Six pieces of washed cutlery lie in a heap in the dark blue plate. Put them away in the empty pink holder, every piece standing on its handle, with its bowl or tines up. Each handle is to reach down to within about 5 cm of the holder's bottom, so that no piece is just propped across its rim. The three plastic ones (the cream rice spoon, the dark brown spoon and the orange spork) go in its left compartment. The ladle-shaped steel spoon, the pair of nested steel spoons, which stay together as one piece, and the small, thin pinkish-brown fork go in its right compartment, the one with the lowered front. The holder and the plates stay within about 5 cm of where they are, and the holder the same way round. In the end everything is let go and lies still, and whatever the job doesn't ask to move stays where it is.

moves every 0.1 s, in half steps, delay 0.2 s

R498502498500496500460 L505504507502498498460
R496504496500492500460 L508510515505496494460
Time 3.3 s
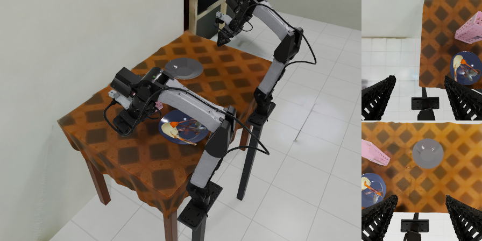C542 R557667579459587528557501582094 L458669433463589528559499581094

R491508487502482502460 L520522534509492487460
R486512480502472504468 L531526552516488482476
R481512474503464508477 L537532564520484478486
R479502470507460513492 L541532569525480476500
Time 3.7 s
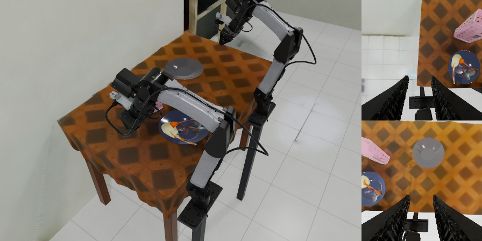C542 R557668579459587527555501583047 L460671434466590528558496581045

R479496470509460513500 L537526564524478478500
R479492470510460515500 L541520567525478476500
R477494469510458517500 L543518571527476475500
R479496470508460515500 L541518569525478474500
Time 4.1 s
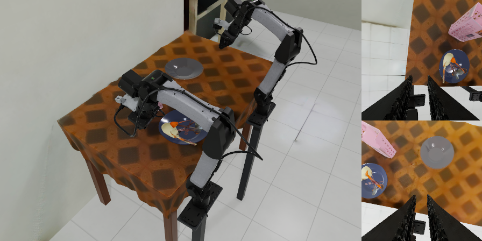C542 R555673575455587518540502592024 L467680445477592531551484585031

R477496467508458517500 L543522569523476472500
R475496467510456519500 L543524573521476470500
R477496467510458519500 L541524571517478470500
R477494467510458519500 L541530573516476467500
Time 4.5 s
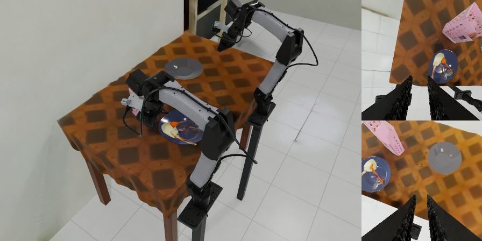C542 R552675572449585511524501597024 L473685454485592536540472587031

R477492467512458521500 L540534577512476465500
R479494468510460519500 L541534571512478465500
R480494466510460521500 L541534573510476465500
R478494463512458523500 L545536573508476463500
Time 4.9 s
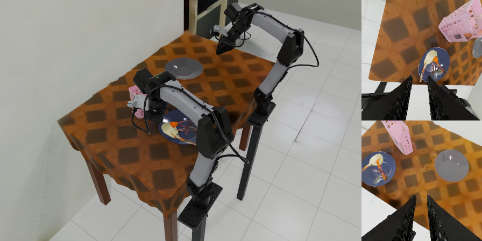C542 R550677569444583505508500600024 L479690463493592539529465589031

R478494463510460523500 L543532571506478464500
R478492463512460523500 L545536573502478464500
R476492463511460525500 L547536573500476462500
R480492466512462523500 L545534569500478464500
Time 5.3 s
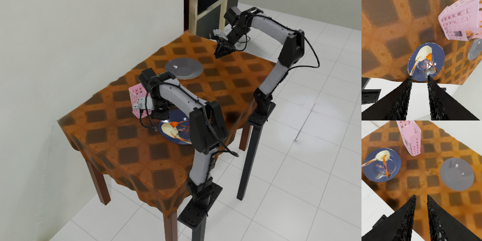C542 R548680565439580497492497600024 L485697473504592540515460590031

R478492461511460525500 L547532569500478464500
R476492461513458528500 L547528573498478466500
R478492459511460525500 L545524571498480466500
R478492457511458527500 L545524573496478465500
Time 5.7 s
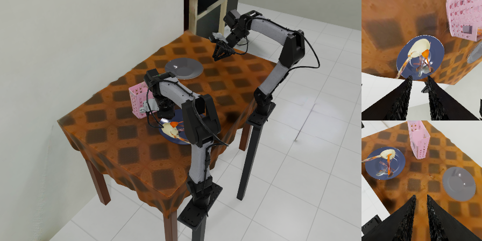C542 R546683562435575490476491597024 L493705483515592537497463593031

R476490457513458530500 L544522575494476465500
R478492457511462529500 L539518566493480469500
R477492455513458532500 L538530562489478467500
R477490455513456534500 L535536552486478464500
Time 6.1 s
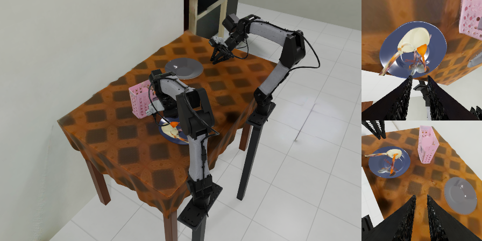C542 R544685559432571483463486592024 L498711492524591534485468594031

R480488460511464529500 L528528541489480469500
R480490458511462531500 L523528531489482471500
R478490457511460533500 L520524522491484473500
R482488460509466531500 L516518520492488477500
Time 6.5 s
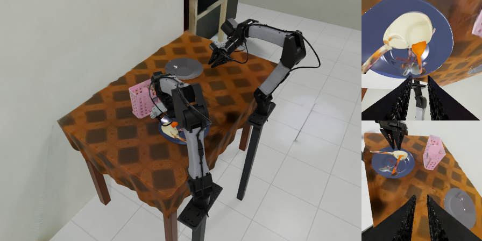C542 R541687555428565475449476583024 L502719499533589530471480593031

R482488460511466531500 L512514515494492481500
R482490462509468531500 L509506511496494485500
R484490460509468531500 L509500511497494488500
R487484466505474527500 L509498509499496488500
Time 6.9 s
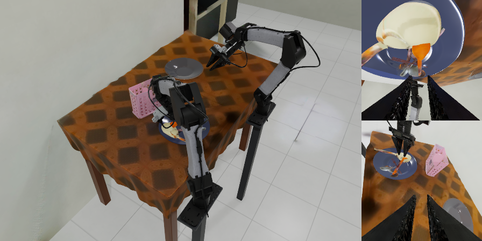C542 R538689551426559468441467574024 L504724501538588528464486592031

R489484469505476525500 L509496507499496490500
R491484469506476523500 L509496507499498490500
R491490467504476523500 L510496505499498492500
R493490471502480518500 L508496505499500492500
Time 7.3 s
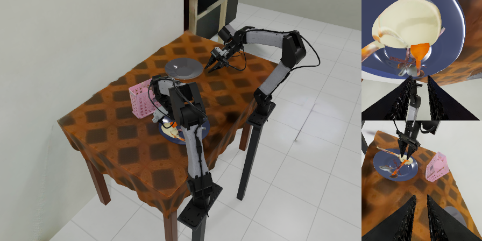C542 R536690549425554463437458566024 L504724502539588529463486592031

R495490473500482518500 L508498505499500492500
R495488473500482516500 L508498505499500492500
R497490476499484514500 L510496505499500492500
R498488478497488512500 L510496505499500492500
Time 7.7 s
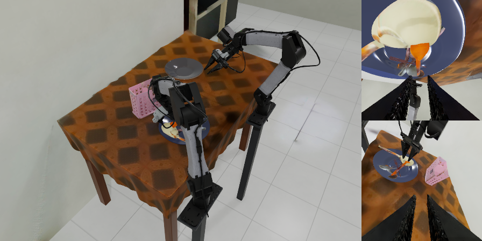C542 R536691547424551460436453561024 L504724502539588529463487592031

R500490480495490508500 L510496505499500492500
R500490480493492505500 L508496505499500492500
R500490480493492505500 L508496505499500492500
R500490480493492505500 L508496501499500492500
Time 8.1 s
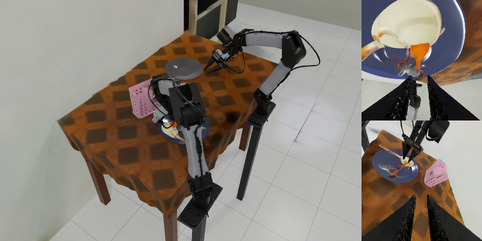C542 R535691547424550459436449558024 L504724502539587529463487592031

R500490482493492505500 L508496499497500494500
R502490482493492505500 L508496499497500494500
R502490482493492505500 L506498499497500494500
R502490482493492505500 L506498497497500494500
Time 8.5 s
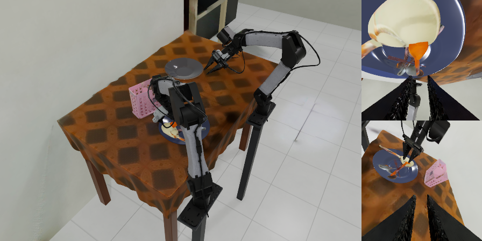C542 R535690547424550459436449557024 L504724503540587529463486592031

R502490482493492505500 L508500497497500494500
R502490482491492505500 L508498497497500494500
R502490482491494505500 L508498497497500494500
R502492482491494505500 L506498497497500494500
R502492482493494505500 L506498497497500494500
R502492482492494503500 L508498497497500494500
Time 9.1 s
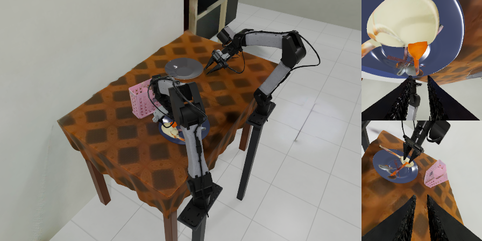C542 R535690546424549458436448557024 L504724503540587529463486592031

R502490482492494503500 L508498497497500494500
R502490482492494503500 L508498497497500494500
R502490482494494503500 L506498497497500494500
R502490482492494503500 L506498497497500494500
R502490484494494503500 L507500495496500496500
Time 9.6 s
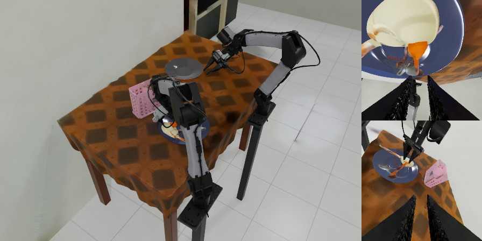C542 R535691546424549458436448557024 L504724503540587529463486592031

R501490486494494503500 L507500495496500496500
R503492486494496503500 L507500495496500496500
R503492486494496503500 L507500495496498496500
R503492488494496503500 L505500494496498496500
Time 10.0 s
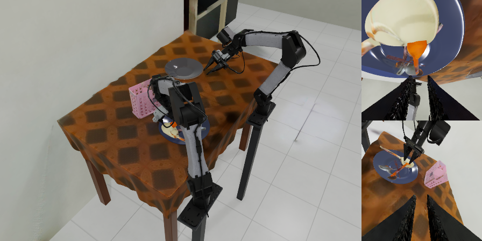C542 R535690546424548457436448557024 L504724503541587530463486592031

R503492488494496501500 L505506494
R503492488494496501500 L503512494496500500500
R503492488494496501500 L505522490492502497500
R503494488494496501500 L508534485488500495500
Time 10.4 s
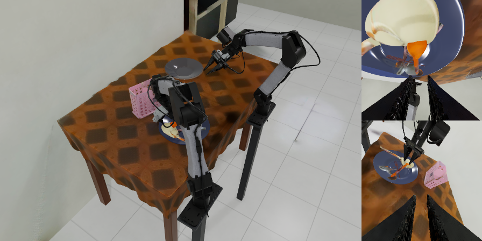C542 R535690546424548457436448557024 L504724503541587530462486592031

R503492488494496501500 L508542483486500495500
R503492488496496502500 L508542483486500495500
R503494488494496501500 L508534485488500495500
R503494488494496501500 L505532488490500497500
R503494488494496501500 L505530490490500497500
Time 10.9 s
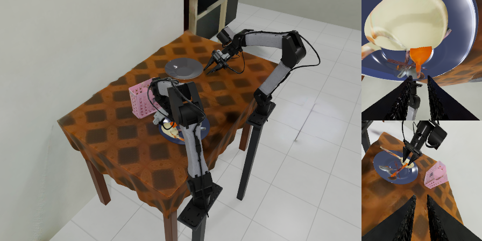C542 R535690546424548457436448557024 L505728502542587526462491592031

R503492488494496501500 L503532492490500497500
R503492488496496502500 L503528490490500497500
R503494490496496502500 L503524492492500497500
R503494490 L501520494494500497500
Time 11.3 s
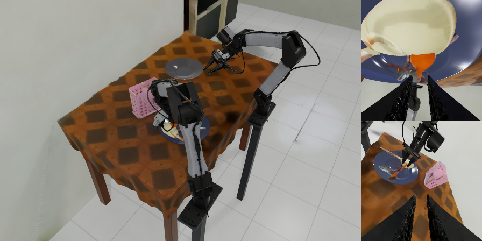C542 R535690546424548457436448557024 L505731502543587524462494592031

R503494490 L500518496
R503496490 L500514496
R503496490 L503510494
R503496490 L503506494
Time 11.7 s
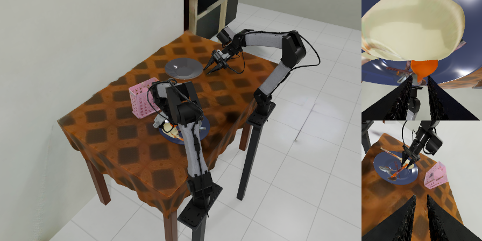C542 R535690545423548457436448557024 L505733502543587522462495592031

R503496490 L503506494
R503496490 L503506494
R503496492 L503506494
R503498492 L503506494
R503498494 L503506494
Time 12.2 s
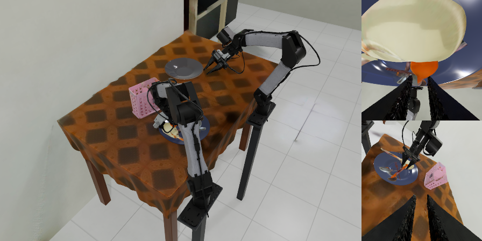C542 R535690545423547456436448557024 L505733502544587522462496592031

R502498496 L503506494
R502498496 L503506494
L503506494
L502506496
L502504496
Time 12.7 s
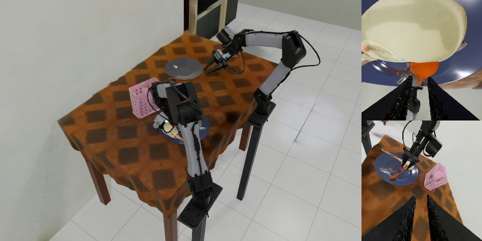C542 R535689545423546455436448556024 L505734502544587522462496592031

L502502496
L502502496
L502500496
L502500496
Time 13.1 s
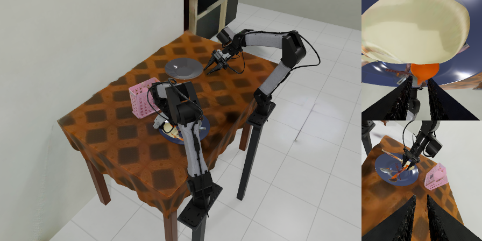C542 R535689545424546455435449557024 L505734502544587521462496592031

L502500496
L502500496
L502500496
L502500496
L500500496
L500500496
L502500496
L502500496498500500468
L502500496498500500468
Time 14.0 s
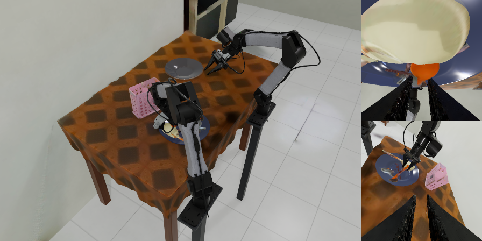C542 R535690544424547455435449557024 L505734502544587521462496592031

L500500496498500500488
L500500496
L500500496
L500500496
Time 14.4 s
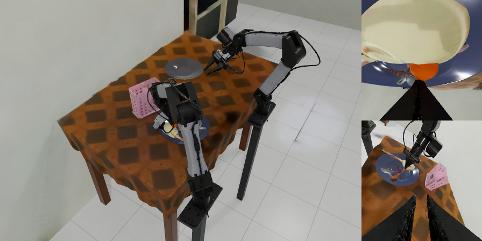C542 R535690544424547455435449557024 L505734502544587521462496592001

L500500496
L500500496
L500494498500500500500
L500486500504500502500
L500466500510500503499
L500448500514500505499
L498422500521500508499
L498398504527500511499
L497382506533500514499
L497380506533500514499
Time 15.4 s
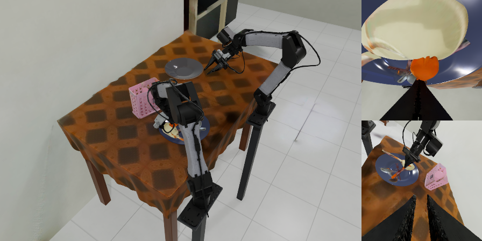C542 R535689544424546455435449557024 L505731501543587524462494592001

L500402502527500511499
L500422500521500508499
L500448500515500506499
L500460498512500505499
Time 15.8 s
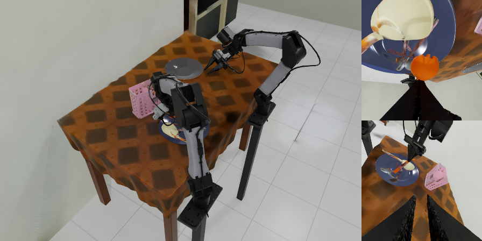C542 R535689544424546455435449557024 L505718503539585535463480591001

L500466498510500503499
L500464500510500503499
L500464500510500503499
L502464500510500505499
L502464500510500505499
L500464500510500505499
L498464500510500505499
L498464500510500505499
L498464500510500505499
L498464500510500505499
L498464500512500505499
L498468500510500503499
